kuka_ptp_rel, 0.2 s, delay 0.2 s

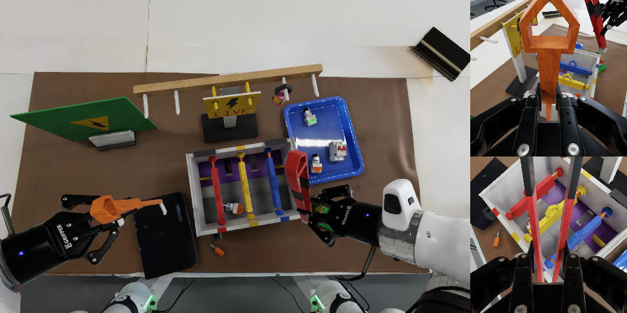R joints 64 -43 -36 -137 0 129 -25, 413 -163 343, 17 58 -80, 84 -51 -19, 31. L joints -73 -68 41 -146 20 143 19, 417 219 433, 43 -74 -52, -86 -51 1, 20. Camera 454 18 866, 15 -2 -99, 0 -100 2

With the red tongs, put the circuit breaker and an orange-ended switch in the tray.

R: PTP_REL {A1 -3.27, A2 2.12, A3 -1.27, A4 2.68, A5 -1.52, A6 -6.31, A7 3.04}
R: GRIP(0.0)
L: GRIP(0.3)
